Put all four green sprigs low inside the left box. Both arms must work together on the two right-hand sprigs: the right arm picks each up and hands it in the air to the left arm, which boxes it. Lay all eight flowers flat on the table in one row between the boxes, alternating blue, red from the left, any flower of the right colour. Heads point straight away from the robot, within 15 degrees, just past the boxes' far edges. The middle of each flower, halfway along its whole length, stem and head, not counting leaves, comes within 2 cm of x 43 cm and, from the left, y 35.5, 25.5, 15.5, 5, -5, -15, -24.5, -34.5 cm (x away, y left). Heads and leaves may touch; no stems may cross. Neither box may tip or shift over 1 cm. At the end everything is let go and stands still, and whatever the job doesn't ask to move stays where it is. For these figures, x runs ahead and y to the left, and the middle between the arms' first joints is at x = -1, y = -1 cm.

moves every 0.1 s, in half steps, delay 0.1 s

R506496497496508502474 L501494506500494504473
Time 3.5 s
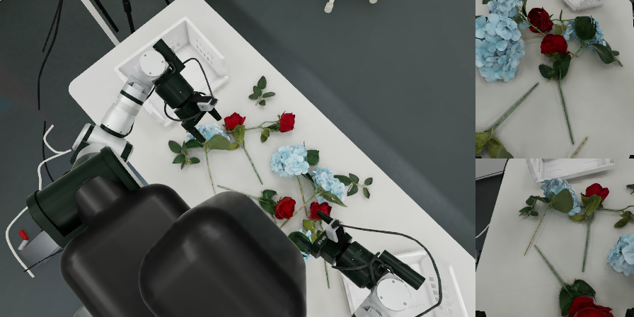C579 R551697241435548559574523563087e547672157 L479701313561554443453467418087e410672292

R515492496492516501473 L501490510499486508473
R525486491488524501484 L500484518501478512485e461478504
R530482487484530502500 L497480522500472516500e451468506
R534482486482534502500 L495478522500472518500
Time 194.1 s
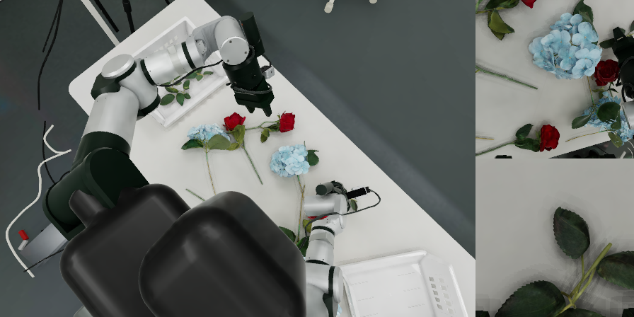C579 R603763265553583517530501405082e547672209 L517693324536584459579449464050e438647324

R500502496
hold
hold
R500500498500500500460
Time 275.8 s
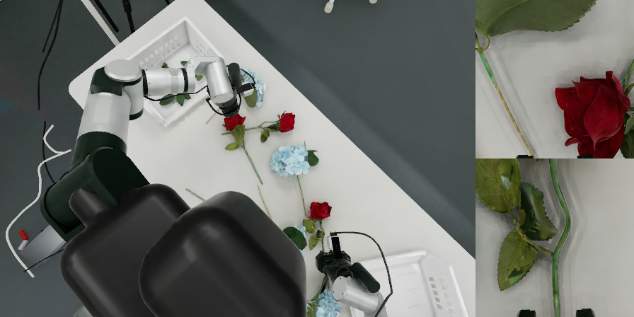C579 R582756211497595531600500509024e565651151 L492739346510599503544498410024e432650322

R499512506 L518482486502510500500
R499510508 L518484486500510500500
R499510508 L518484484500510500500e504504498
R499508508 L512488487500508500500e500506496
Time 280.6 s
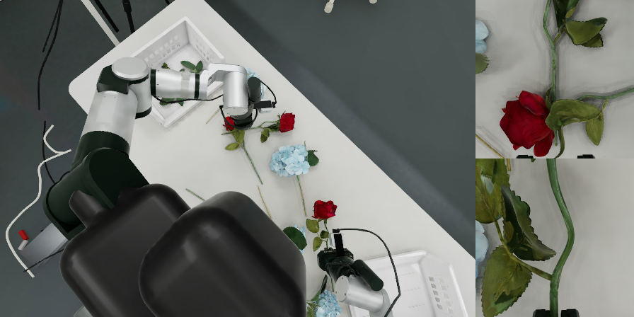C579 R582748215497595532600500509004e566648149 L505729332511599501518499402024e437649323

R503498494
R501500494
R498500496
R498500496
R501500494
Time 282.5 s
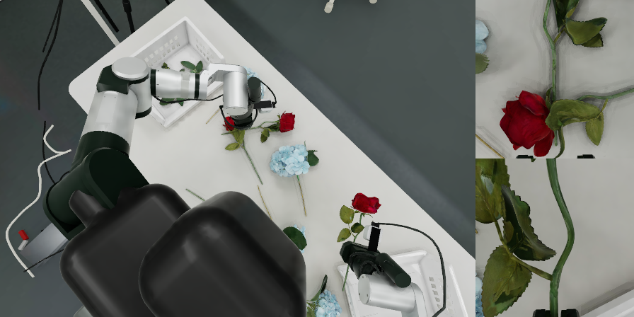C579 R595724221509595529595500470004e571637149 L505729332511599501518499402024e437649323

R526494519500512500497
R526494521500512500497
R516496516502508500497e499518510
R513508514502508500497e495524509
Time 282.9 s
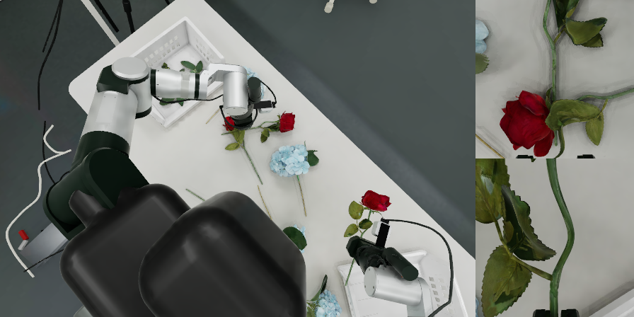C579 R599723225511595529593500462004e572639152 L505729332511599501518499402024e437649323

R513520510500512500497
R515524512500512500497
R514522514500512500497
R515522512500512500497
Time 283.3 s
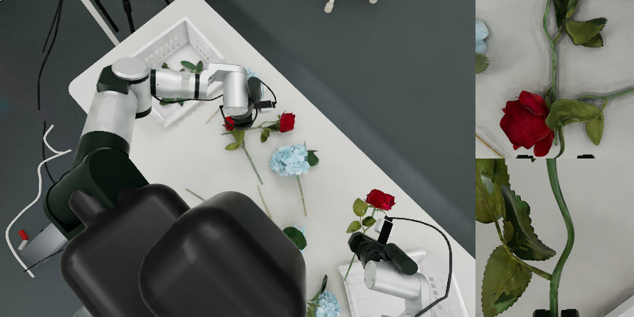C579 R603727227514595528589500454004e571645155 L505729332511599501518499402024e437649323

R515522512500510500497
R511518509500508500497
R507520509500508500497
R507524509500510500497
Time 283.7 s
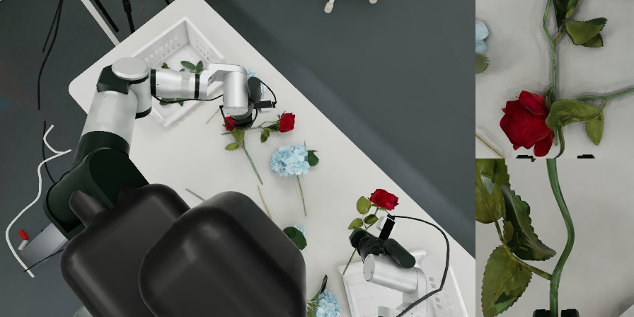C579 R605731228516595526585500448004e571649158 L505729332511599501518499402024e437649323

R507528509502510500497
R509526509502510500497
R509526509502510500497
R509526513502508500497
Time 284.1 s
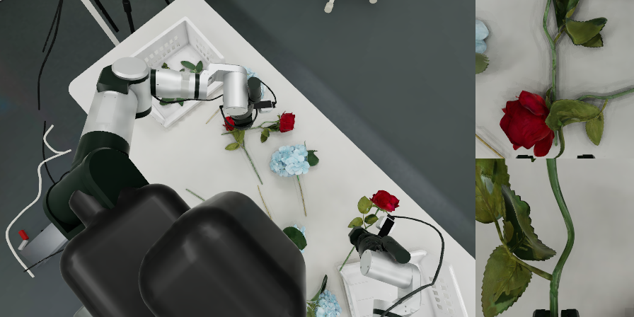C579 R607736229518595525581500442004e570652161 L505729332511599501518499402024e437649323

R507528511500510500497
R505520511500508500497
R505520511502506500497
R509524509502508498497
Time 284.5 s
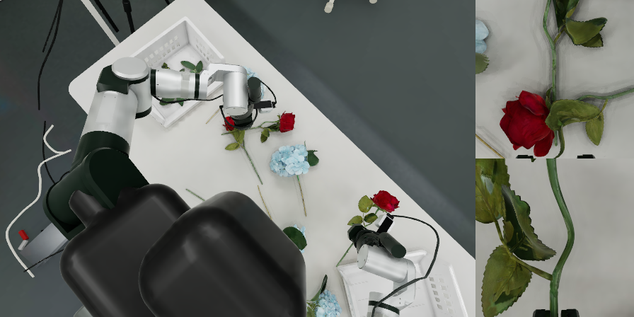C579 R608741230519595524578500437004e569656164 L505729332511599501518499402024e437649323

R509528509502510500497
R507528511502508500497
R509526513502508500497
R507526511500510500497
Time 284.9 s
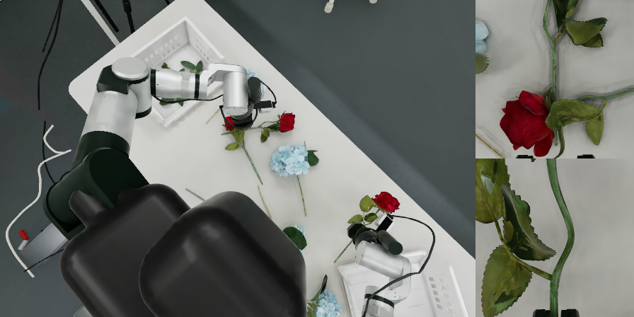C579 R610747231520595523573500432004e567659168 L505729332511599501518499402024e437649323

R507518511500506498497
R503518510502504498497
R503520508
R503522506502502500497
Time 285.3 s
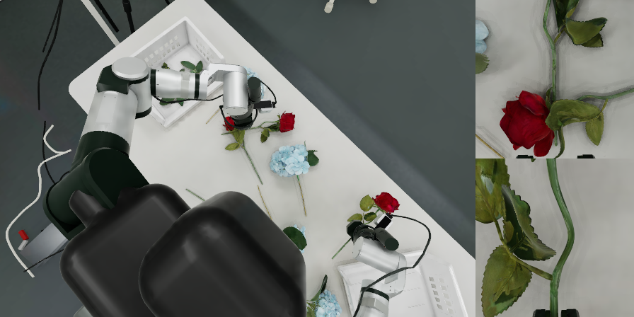C579 R611751232522595521570500428004e566661172 L505729332511599501518499402024e437649323

R503518506502502500497
R501512508
R499512508
R501512508
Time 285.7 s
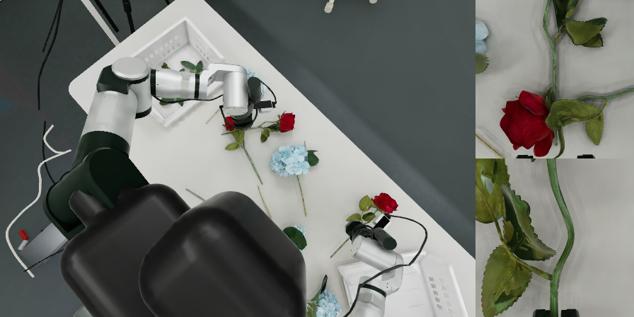C579 R612755232522595521569500427004e565663174 L505729332511599501518499402024e437649323

R499514506
R499512506
R499510506
R501508508
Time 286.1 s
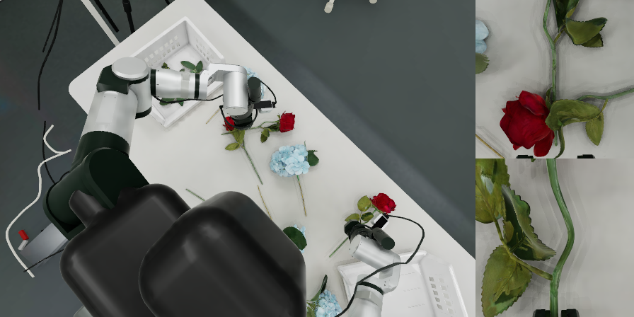C579 R612758231522595521569500427004e564664176 L505729332511599501518499402024e437649323

R501508508
R499506508
R499504506
R499504508
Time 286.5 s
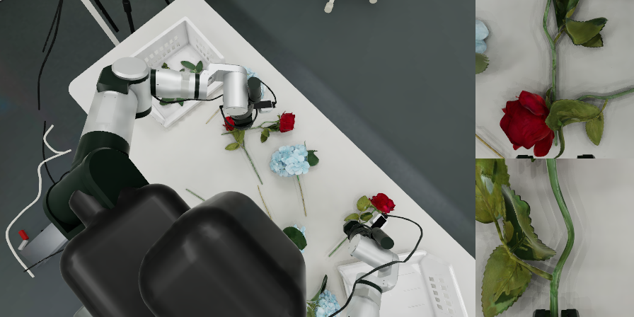C579 R612759232522595521569500427004e564665177 L505729332511599501518499402024e437649323

R501506508
R501506508
R499506506
R499506506
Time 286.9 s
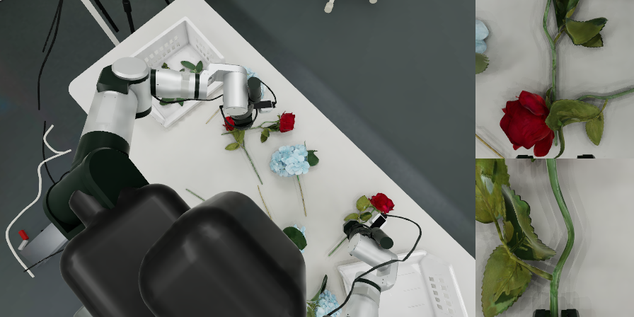C579 R612761232522595521569500427004e563665179 L505729332511599501518499402024e437649323

R499506506
R501504506
R501506508
R501506508
